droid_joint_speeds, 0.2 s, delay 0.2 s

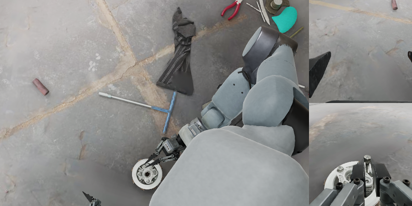R joints -45 47 -73 71 25 46 9, 195 -30 87, 35 89 -31, 93 -36 0, 10. L joints 113 -75 -30 -122 -10 15 1, 304 211 234, 81 -12 -58, -14 -99 1, 101. Camera 109 41 1453, 14 -19 -97, -81 -59 0

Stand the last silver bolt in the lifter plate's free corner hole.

[-0.15, -0.01, 0.25, 0.00, -0.06, -0.03, -0.14, 0.96, 0.00, 0.00, 0.00, 0.00, 0.00, 0.00, 0.00, 0.00]
